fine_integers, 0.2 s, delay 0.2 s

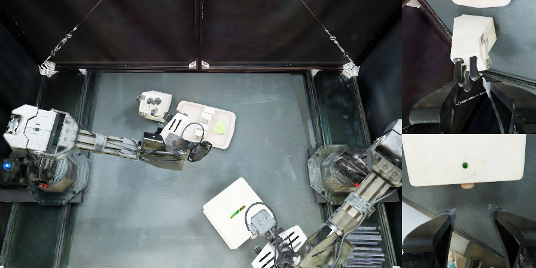R -222 -186 128, 27 16 -95, 59 -81 3, 40. L 132 109 174, 74 24 -63, -66 49 -58, 32. Camera -255 1 1016, 37 -1 -93, 0 -100 1
-22158,-18611,12778,-28867,-9483,-4804,3960,13163,10930,17412,-12425,18978,-2790,3155

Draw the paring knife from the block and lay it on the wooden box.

-22338,-18679,12880,-28824,-9483,-4760,4000,13296,12864,16466,-12309,18458,-2448,3098
